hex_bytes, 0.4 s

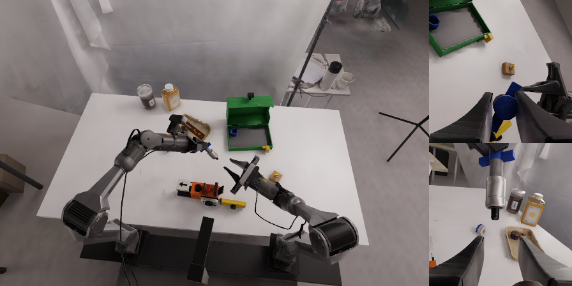R 64 835 398, -78 12 62, 59 -22 78, 31. L -41 757 443, 77 57 28, 62 -59 -51, 19. Camera 1059, 0 86 51, 100 -1 0

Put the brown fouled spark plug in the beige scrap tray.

8097AB86C85882982BB37800800800800800800FFF
